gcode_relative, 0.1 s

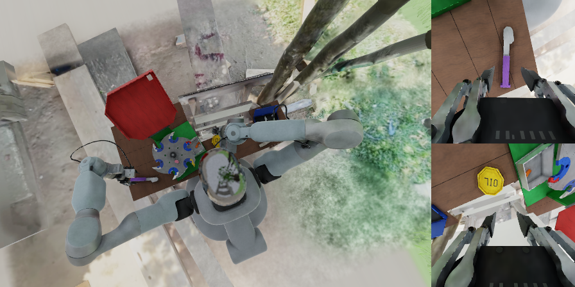R 283 -85 617, 34 13 -93, 30 92 24, 44. L 222 450 497, -25 -21 -94, -92 34 17, 56. Camera 51 23 1626, 17 -7 -98, -37 -93 0

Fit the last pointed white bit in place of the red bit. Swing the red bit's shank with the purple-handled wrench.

T1 G91 G1 X0.0 Y-0.8 Z-0.1 A0.0 B0.1 C-0.2 S44.5
T2 G91 G1 X0.0 Y0.0 Z0.0 A0.0 B0.0 C0.0 S55.4
